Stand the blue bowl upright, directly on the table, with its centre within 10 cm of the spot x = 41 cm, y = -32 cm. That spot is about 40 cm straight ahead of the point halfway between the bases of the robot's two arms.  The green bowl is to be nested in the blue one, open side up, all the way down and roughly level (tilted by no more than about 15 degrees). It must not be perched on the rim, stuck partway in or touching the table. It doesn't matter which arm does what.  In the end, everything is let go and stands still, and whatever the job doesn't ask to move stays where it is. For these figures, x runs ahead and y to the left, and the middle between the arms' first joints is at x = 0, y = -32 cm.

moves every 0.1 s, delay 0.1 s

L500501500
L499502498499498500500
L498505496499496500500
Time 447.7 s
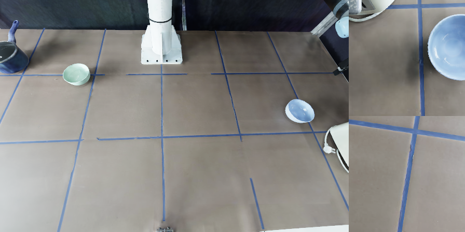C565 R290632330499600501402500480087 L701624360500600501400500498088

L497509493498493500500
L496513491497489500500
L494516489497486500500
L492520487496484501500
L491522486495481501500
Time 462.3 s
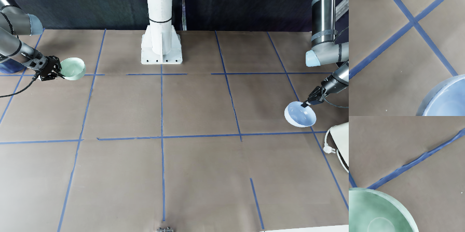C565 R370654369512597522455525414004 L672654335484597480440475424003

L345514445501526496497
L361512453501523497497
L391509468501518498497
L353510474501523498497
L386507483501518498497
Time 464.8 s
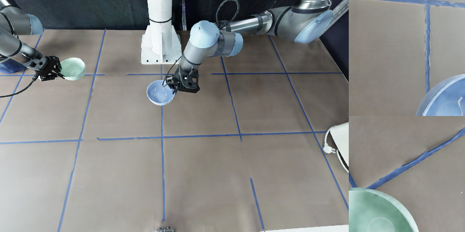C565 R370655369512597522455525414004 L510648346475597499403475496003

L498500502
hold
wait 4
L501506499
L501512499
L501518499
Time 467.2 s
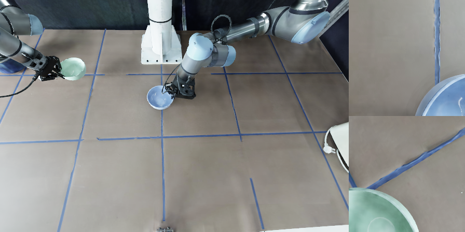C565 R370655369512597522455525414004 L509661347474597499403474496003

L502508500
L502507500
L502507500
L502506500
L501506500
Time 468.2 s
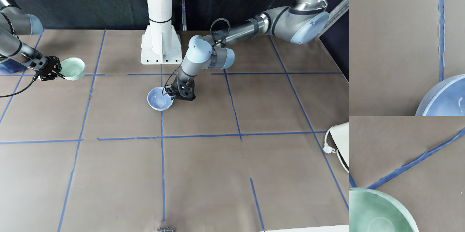C565 R370655369512597522455525414004 L509664347474597499403474496003

L501506500
L501505500
L501504500
L501503500
L501502500
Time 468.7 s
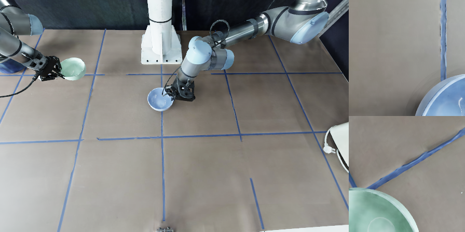C565 R370655369512597522455525414004 L509665347474597499403474496003

hold
hold
L501501500500500499535
L501500500500500499535
L501500500500500499535
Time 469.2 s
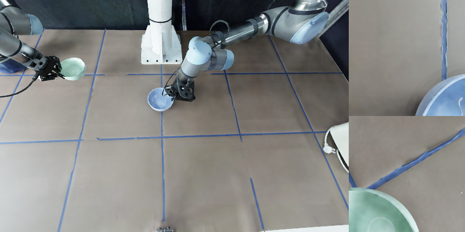C565 R370655369512597522455525414004 L509666347475597499403475496003

L500499500500500500535
L500499500500501500529
L499498500500501500513
L499498500
L499498500
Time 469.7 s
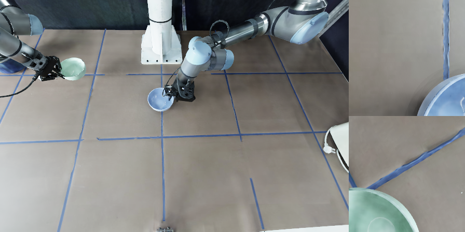C565 R370655369512597522455525414004 L510666347475597499403475496038

hold
hold
hold
L507491498
L525467495
L548437495
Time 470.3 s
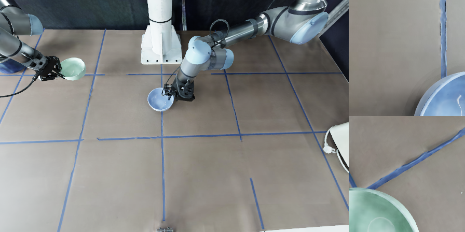C565 R370654369512597522455525414004 L510664347475597499403475497038

L569411498
L578399504
L563419506
L551435508
L532460507
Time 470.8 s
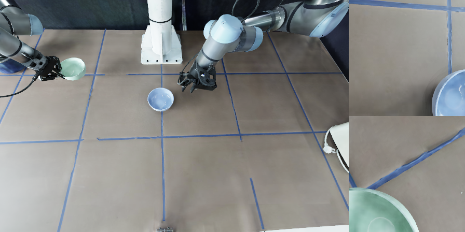C565 R370654369512597522455525414004 L528639347475597499403475497038

L520476504
L511488502
L506495501
L504498500
L503500500
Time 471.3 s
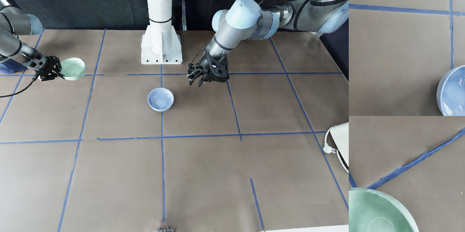C565 R370654369512597522455525414004 L532633348475597499403475497038

L502501500
hold
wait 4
R502500499500501500496
R509501495500503501496
R520503489500506501496
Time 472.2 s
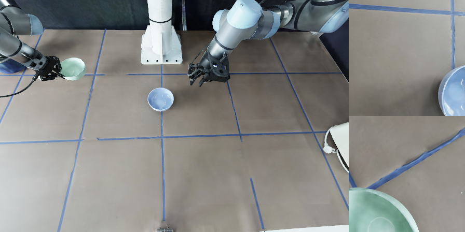C565 R370654369512597522455525414004 L533633348475597499403475497038

R534505482499510502496
R549507475499515503496
R564507470498519503496
R579507465498523503496
R593504463498526503496
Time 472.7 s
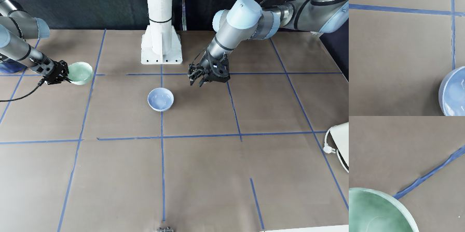C565 R381656363512597519445523420004 L533633348475597499403475497038

R605501463498529503496
R615497464498532502496
R623492467498533501496
R628487471498535500496
R600488480499527500496
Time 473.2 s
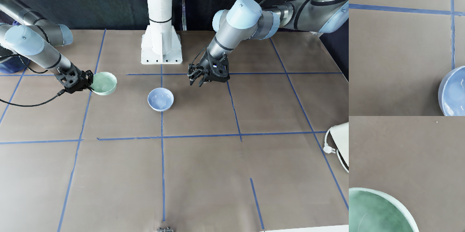C565 R416655350515598512420519443004 L533633348475597499403475497038

R601484484499527499496
R602479488500527498496
R608474490500528497496
R611470493500529497496
R608467496501529496496
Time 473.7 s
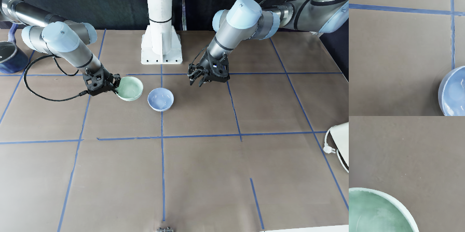C565 R447649346520598506408521468004 L533633348475597499403475497038

R599467499501527496496
R586469502501523496496
R570474503501519497496
R551480504501514498496
R533487503501509499496
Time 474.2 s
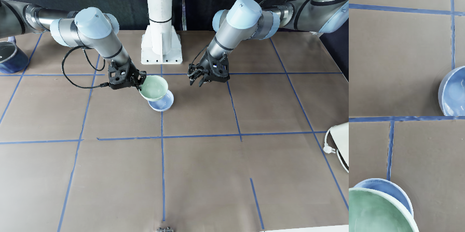C565 R472641345524597502403524490004 L533633348475597499403475497038

R519493503501505499496
R510497502
R505499502
R503500502
R502500502
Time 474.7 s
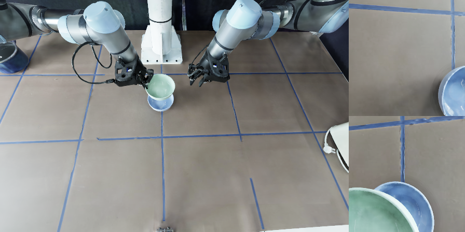C565 R478638345525597501403525496004 L533633348475597499403475497038

R502501502
hold
hold
hold
hold
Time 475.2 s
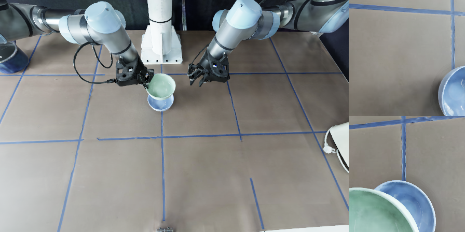C565 R479638346525597501403525496004 L533633348475597499403475497038

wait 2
R499506499
R499512499
R499517499
R498522499
R498524500
R498520500
R498520500
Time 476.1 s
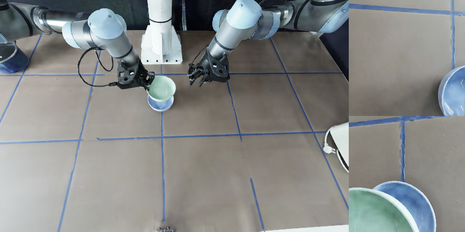C565 R479643346525597501403526496004 L533633348475597499403475497038

R498520500
R498521500
R498521500
R498520500
R498519500
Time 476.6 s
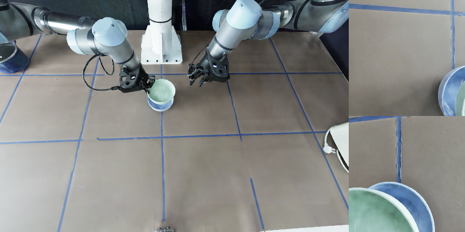C565 R479649346525597501403526496004 L533633348475597499403475497038

R498516500
R498515500
R498514499
R498513499
R498512499
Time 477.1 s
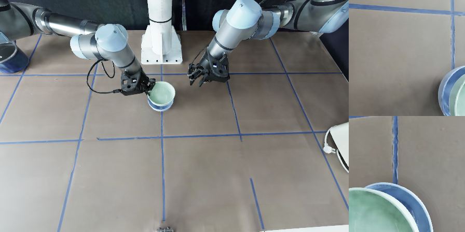C565 R479653346525597501403526496004 L533633348475597499403475497038

R498511500
R498510500
R498510500
R498509500
R498508500
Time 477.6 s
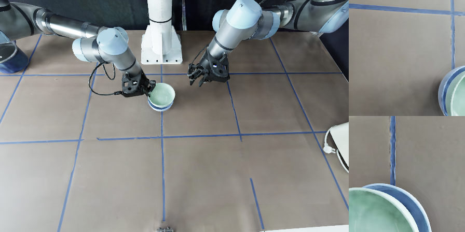C565 R479656346525597501403526496004 L533633348475597499403475497038

R498507500
R498507500
R498506500
R498506500
R498506500
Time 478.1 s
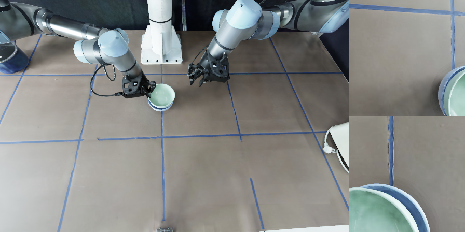C565 R479658346525597501403526496004 L533633348475597499403475497038

R498506500
R498506499
R498505499
R498505500
R498505500
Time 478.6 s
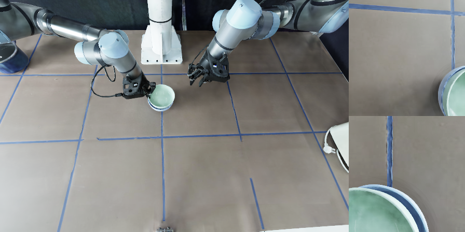C565 R479659346525597501403525496004 L533633348475597499403475497038

R498505500
R498505500
R498504500
R498503500
R498502500
